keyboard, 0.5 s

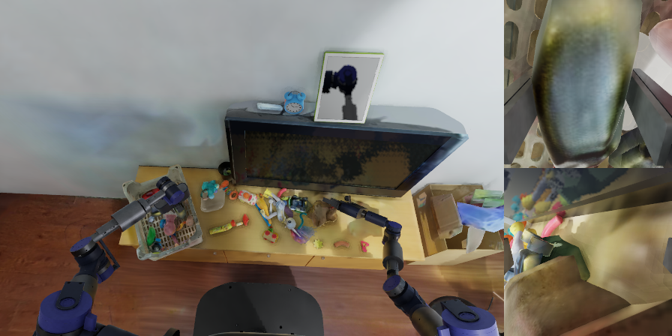R 382 1377 549, -76 37 54, 57 76 29, 90. L -354 1383 513, -3 100 4, -78 0 -63, 48. Camera 1436, 0 88 47, 100 0 0

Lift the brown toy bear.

R> a7 f4 s9 x1 L> x7
